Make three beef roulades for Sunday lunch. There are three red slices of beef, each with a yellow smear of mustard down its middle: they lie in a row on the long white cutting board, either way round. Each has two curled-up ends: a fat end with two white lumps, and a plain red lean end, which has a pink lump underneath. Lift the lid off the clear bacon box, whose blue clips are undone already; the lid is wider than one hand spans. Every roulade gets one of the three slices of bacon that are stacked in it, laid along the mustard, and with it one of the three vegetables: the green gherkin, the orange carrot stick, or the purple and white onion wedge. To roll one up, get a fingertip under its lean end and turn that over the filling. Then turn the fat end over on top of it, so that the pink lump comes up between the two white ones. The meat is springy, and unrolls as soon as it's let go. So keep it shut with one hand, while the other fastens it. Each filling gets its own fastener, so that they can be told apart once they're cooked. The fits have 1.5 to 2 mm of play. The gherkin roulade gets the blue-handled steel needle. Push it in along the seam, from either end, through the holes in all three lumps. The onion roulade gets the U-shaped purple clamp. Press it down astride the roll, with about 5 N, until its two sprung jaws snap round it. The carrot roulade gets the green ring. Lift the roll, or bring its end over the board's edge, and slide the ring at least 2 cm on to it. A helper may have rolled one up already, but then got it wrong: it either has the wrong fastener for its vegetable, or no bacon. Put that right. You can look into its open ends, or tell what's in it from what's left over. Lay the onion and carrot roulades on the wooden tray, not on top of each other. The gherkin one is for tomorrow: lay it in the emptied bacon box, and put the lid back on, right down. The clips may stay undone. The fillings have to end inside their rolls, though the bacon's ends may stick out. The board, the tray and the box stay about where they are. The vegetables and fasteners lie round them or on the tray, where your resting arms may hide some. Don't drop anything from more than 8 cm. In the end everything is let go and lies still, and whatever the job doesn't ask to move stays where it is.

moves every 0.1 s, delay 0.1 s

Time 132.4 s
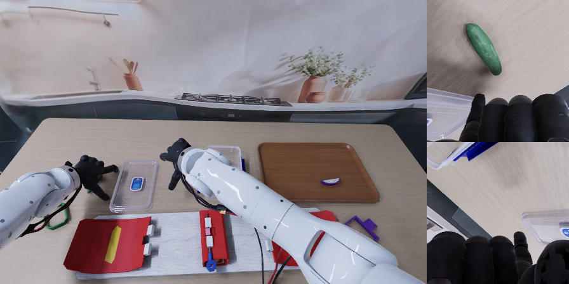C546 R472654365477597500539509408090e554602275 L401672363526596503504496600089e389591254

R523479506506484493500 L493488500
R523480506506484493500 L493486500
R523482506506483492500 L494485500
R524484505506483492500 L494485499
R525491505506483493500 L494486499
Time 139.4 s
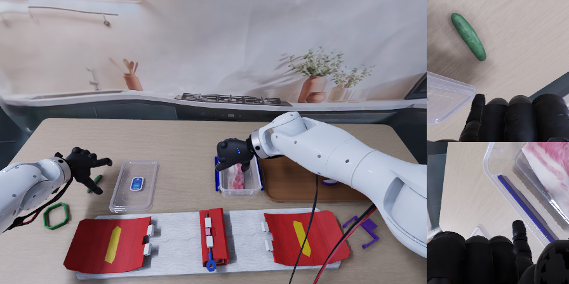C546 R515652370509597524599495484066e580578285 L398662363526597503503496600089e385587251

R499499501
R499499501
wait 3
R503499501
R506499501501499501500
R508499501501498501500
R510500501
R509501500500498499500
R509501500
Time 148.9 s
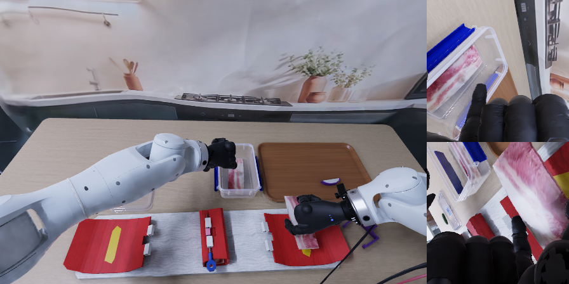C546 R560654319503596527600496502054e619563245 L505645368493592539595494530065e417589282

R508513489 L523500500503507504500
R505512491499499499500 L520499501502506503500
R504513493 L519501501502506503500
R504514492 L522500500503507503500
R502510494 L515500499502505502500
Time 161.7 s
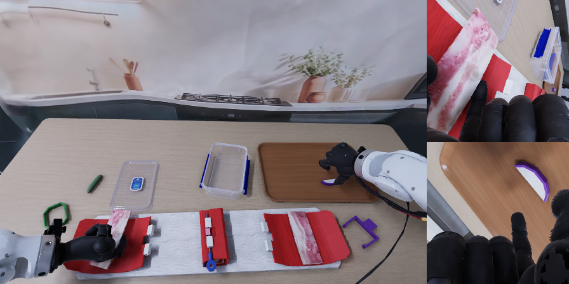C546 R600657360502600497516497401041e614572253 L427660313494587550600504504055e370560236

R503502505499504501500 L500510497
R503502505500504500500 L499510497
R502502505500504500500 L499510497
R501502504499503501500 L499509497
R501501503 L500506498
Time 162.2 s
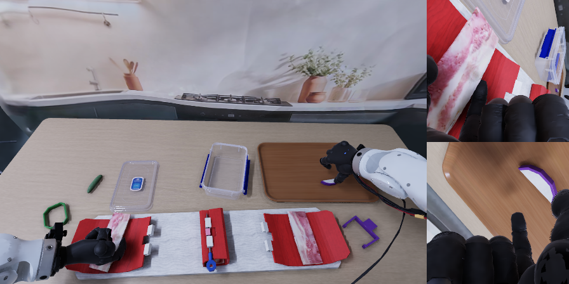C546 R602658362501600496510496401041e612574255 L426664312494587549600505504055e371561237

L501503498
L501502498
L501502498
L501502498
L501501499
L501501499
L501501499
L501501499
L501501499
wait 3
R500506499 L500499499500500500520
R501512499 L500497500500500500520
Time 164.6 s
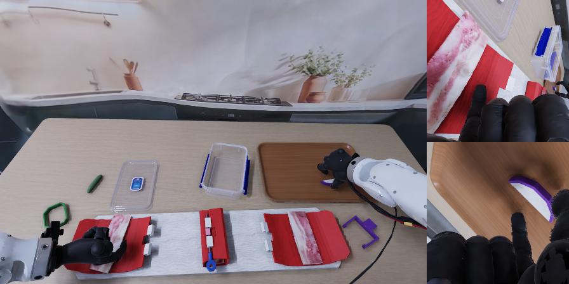C546 R603668362501600497507497400041e609579257 L427659311495587549600504503067e370558235

R500506498 L499491501
R500505498 L499492501
R500504498 L499494501
R500502498 L499497502
R500502498 L499498502
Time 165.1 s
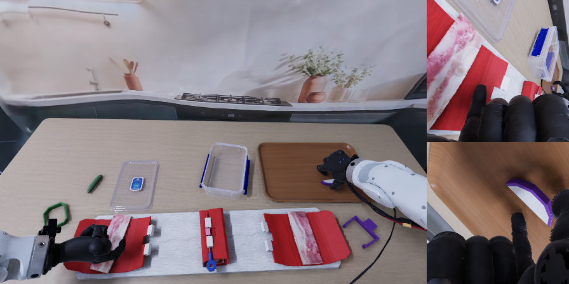C546 R603669362501600497507497400041e608579258 L427657311495587549600504503067e370557234

R500502498 L499498501
R500502498 L499498501
R500502498 L499499501
R500502498 L499499501
L499499501
L499498501
L499498501
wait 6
R501501500500500500495
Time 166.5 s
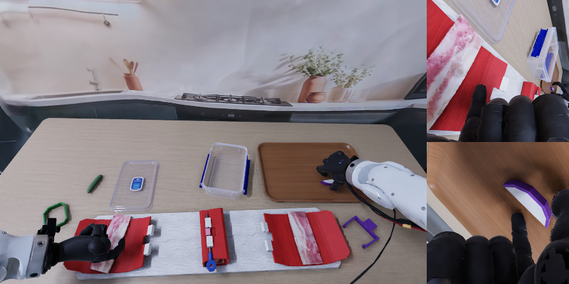C546 R603670362501600496508496400041e608579257 L426656311494587550600504504067e370557233

R501502500500500500495
R501503499500500500493
R500504499500500501493
R500503499500500501493
R500502499499500500493
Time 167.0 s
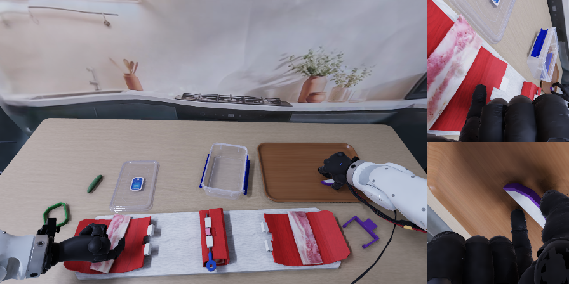C546 R604671362501600497508497400027e608580257 L426656311494587550600504504067e370557233

R499500500499500500493
R499500501500500500493
R498492501500500500494
R498484501
R499478502
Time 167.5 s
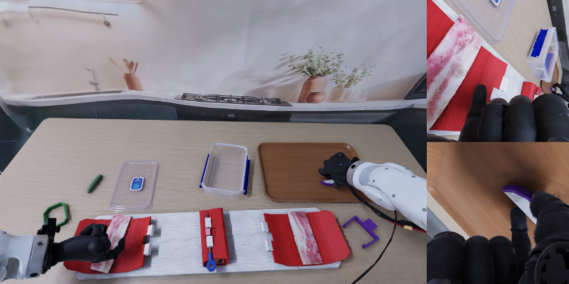C546 R603669361501600495508495400016e609579257 L426656311494587550600504504067e370557233

R501476503
R500484503
R500492503
R499498501
hold
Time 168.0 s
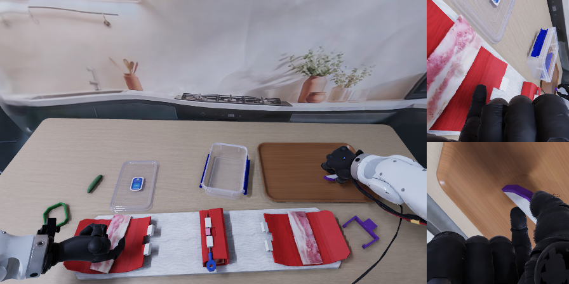C546 R603663361501600496508496400016e611576255 L426656311494587550600504504067e370557233

R500498501
R501498501
R501498501
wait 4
R496498496500496500500 L497500506500492497495
R492496491500491500500 L493500511499484494495
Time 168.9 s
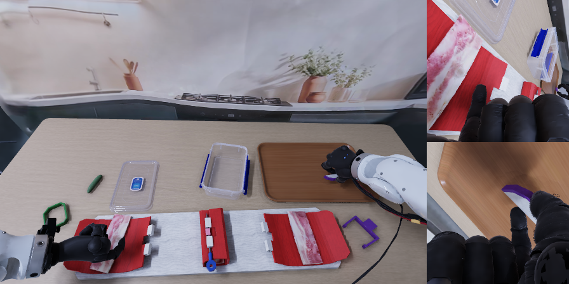C546 R603663361501600496510496401016e612575254 L426656313493587549600503508068e370557233

R490496487500489500500 L492502511499482493493
R490497485500489500500 L493503510499483493493
R490497485500488500500 L494503510499483493493
R490497485499488500500 L494502510498482494493
R491497485499489500500 L494502511498482494493
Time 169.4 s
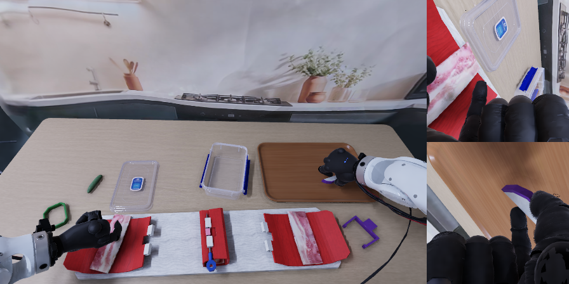C546 R597660355501600496530496405016e615572251 L420656319488589544591492541053e370558234

R490497486500489500500 L495501511499482493493
R490497486500489500500 L494502511500482493493
R490498485500489500500 L495502511499483493495
R490498485500489499500 L495502511499483493500
R490499485499489499500 L495501512499482493500
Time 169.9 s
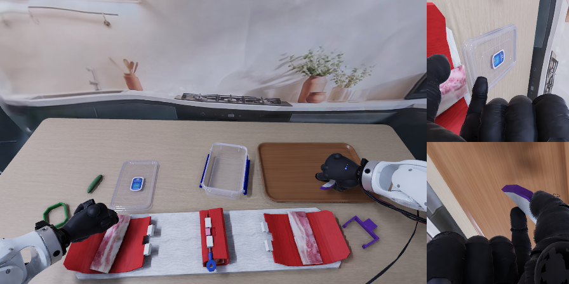C546 R592657348502600498548497412016e617569248 L416656326485591538571483569042e371561235

R489500485499488500500 L496501511499482493500
R490499486500488500500 L496501512499482493500
R490500486500489500500 L496501512499482493500
R490500485499489500500 L496501513500482493500
R489501485499489500500 L496501513500482493500
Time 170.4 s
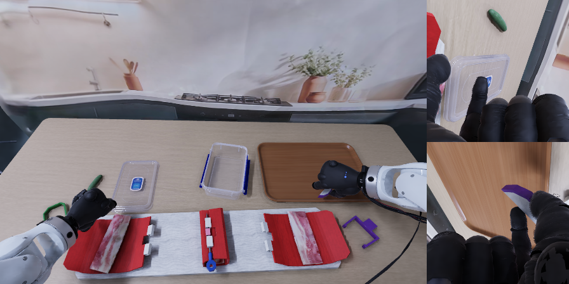C546 R587657342503600498563496423016e618568246 L412656332484593532544478587042e372565238

R489500486500489500500 L495501512499483493500
R489501485500489500500 L494501513499482493500
R490501485499489500500 L493501513499482493500
R490502485499489500500 L495501514500482493500
R489501486500489500500 L494500514500482493500
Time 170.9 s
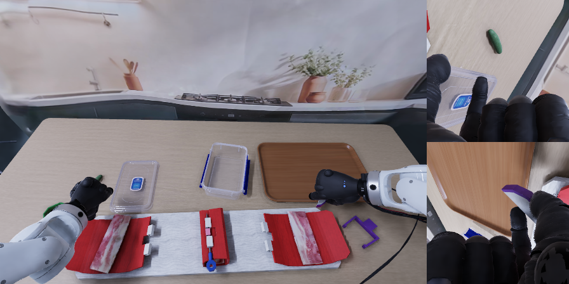C546 R582657335504600498579496438016e618566245 L407657338487596525507476597042e374571243

R489501485500488500500 L495500515499482493500
R489501485499488501500 L494499515499481493500
R489501486499489501500 L494499516500481493500
R489502487500489500500 L494499515500482493500
R488502486500489500500 L494500515500482493500
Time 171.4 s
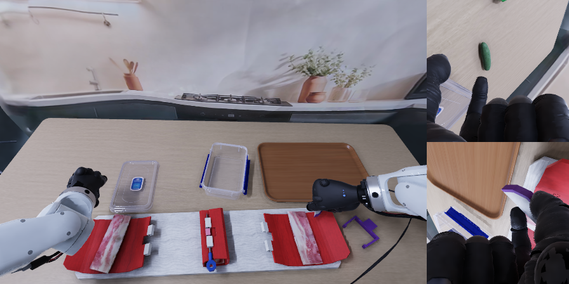C546 R577657329504600499589496454016e618566245 L404657344491598519475479595042e378576248

R487501486500489500500 L494499515500482493500
R487501486500488500500 L494500515500481493500
R487501486499488501500 L494499515500481494500
R487502486499489501500 L495500515499481493500e517518513
R488502486500489500500 L495501515499482493500e518519512
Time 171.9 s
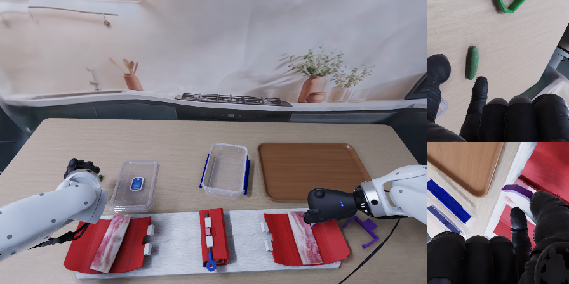C546 R572657322504600499596496473016e618566246 L400657350496599516443485581042e384582256

R488503486500488500500 L494504514499481493500
R487504486500488501500 L494505513499481493500
R487506487500488501500 L494503515500481493500
R488507486499489500500 L494503514500481493500e523514516
R492504492499493500500 L497503509500489495500e517514508
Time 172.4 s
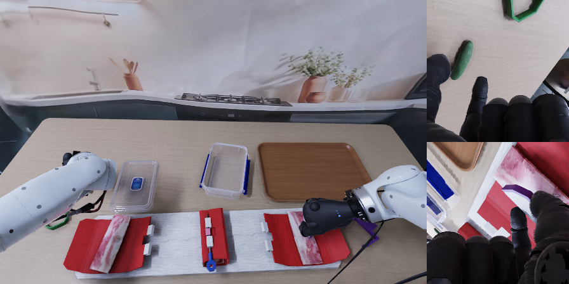C546 R566659315505600500600495494016e617567248 L395658358503599515417495555042e393588264

R494506494500495500500 L500505506499490495500
R495509495500495500500 L497507504498489496500
R495510494499496500500 L497503508500489497500
R496508495499497500500 L499501506500493497500e515509506
R497507496 L499503505500493497500e516510505
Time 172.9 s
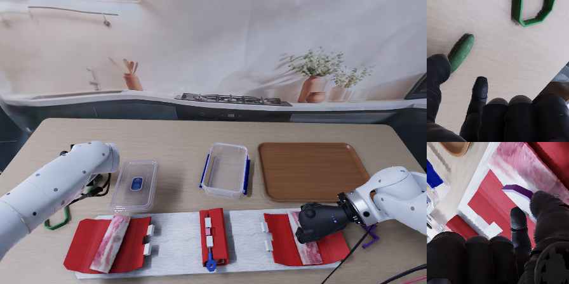C546 R564662313505600501600495501016e616569250 L394659361507599515409500542042e401591269

R498508497 L499506503499491496500
R499509497 L498506504499490496500
R500509497 L498503507500490496500
R499507498 L500502504500494497500e516505507
R499504498 L501501502e511506502
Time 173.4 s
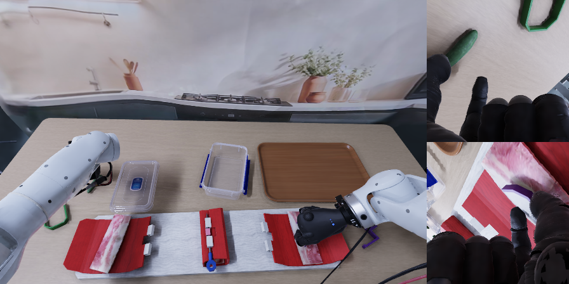C546 R564664313505600501600495502016e616570250 L392660363510598516405505529042e407593272

R499502498 L504504498
R499502498 L502504497
R499502498 L501502499
R499502498 L501502499
R500501498 L501502499
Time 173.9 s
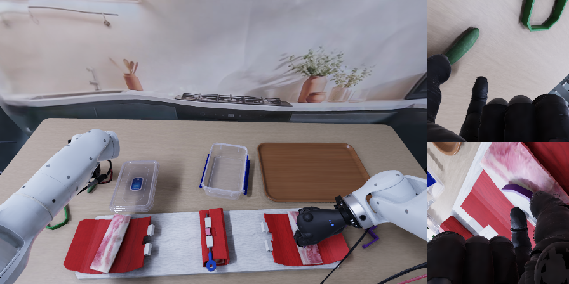C546 R564665312505600500600495502016e615570251 L392660363511598516404506528042e409594273

R500501499 L501502499
L501502499
L501502499
hold
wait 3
R500499500500500500526 L501509502
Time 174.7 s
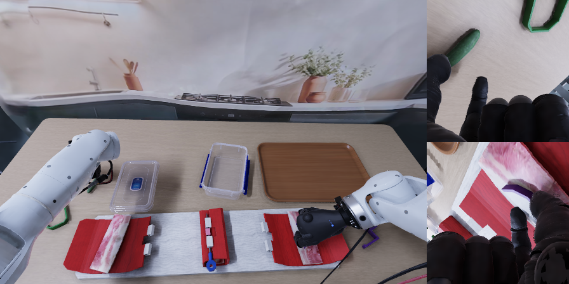C546 R564665312505600500600495502016e615571251 L393661363511598516404507528042e409594273

R500497500500500500526 L502517504
R500495500500500500513 L505523502
R500493500 L504521502
R501494501 L503514501e517506504
R501491502 L502508500e513505502
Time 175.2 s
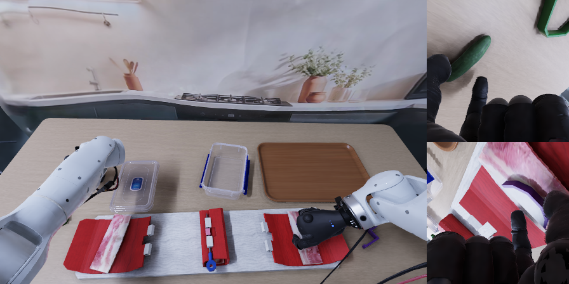C546 R563664311505600500600495503033e616570250 L393669365510598516404506529041e415596274

R501487502 L503507500
R501486503 L501506499
R501488503 L500505500
R500490502 L501504500
R500490502 L501504500
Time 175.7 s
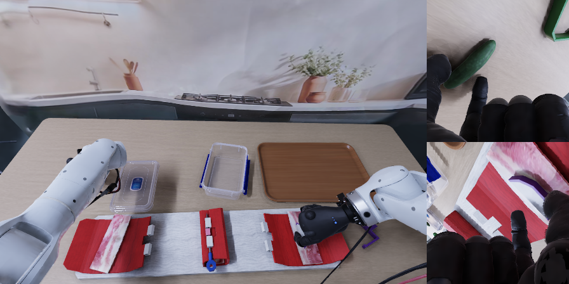C546 R563659311505600500600495503033e617568249 L393672364511598515404506528041e419598275

R501490502 L501503501e509503501
R501490503 L501503500e509503501
R501493502 L503504499
R500496502 L501502499
R501498502 L501502499
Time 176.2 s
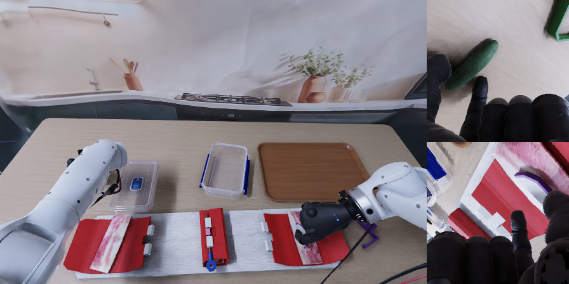C546 R563657312505600500600495503033e617567248 L393672365511598516404506528041e421599275

R501498502 L501502499
R501498502 L501502498
R501498502 L501502498
R501498502 L501502498
R500498501 L501502498
R500499501 L501502498
L501502498
L501502498
L501501499
L501501499
L501502499499499500495
L501503499499499500495
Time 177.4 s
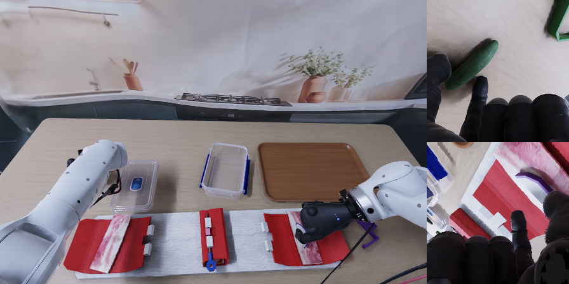C546 R564656312505600500600495502033e617567248 L393672365511598516404506528039e421599275

L502504498499499500493
L502504498500500500493
L502503499500500499493
L501502499500500499493
L501501499499500500493
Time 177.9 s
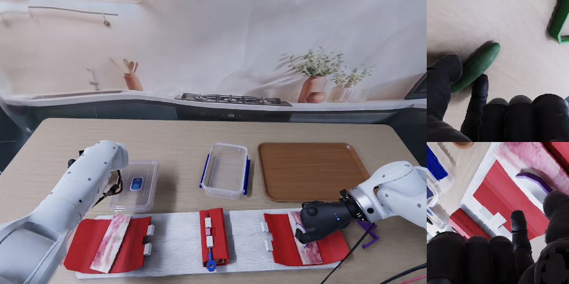C546 R564656312505600500600495502033e617567248 L394673365511598516404506528024e421599275

L500500499500500500493
L499492501500500500494
L498484501500500501495
L497476503
L497475504e495503495
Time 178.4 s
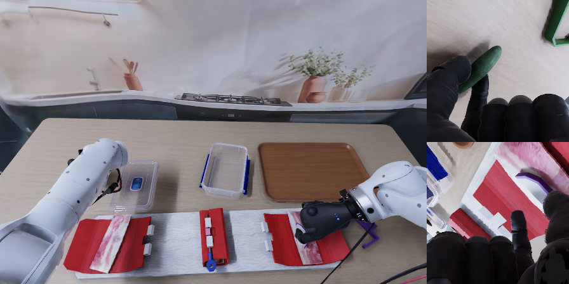C546 R564656312505600500600495502033e617567248 L395670364512598514404508527014e420599274

L497484504e500503496
L501495502
L501499501
L500497502
L499497502
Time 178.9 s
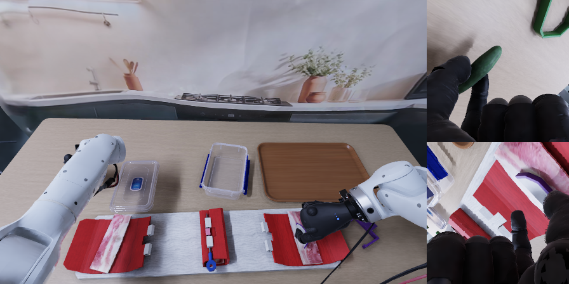C546 R564656312505600500600495502033e617567248 L394666364511598514404507528014e419599273

L499497503
L499497502
L499497502
L499497503
L498497503
L498497502
L499497503
L499497503
R497498501500500500540 L502495498501508500500
R493496502500500500540 L505493492501516500500
R490495503501500500540 L504493487501519501500
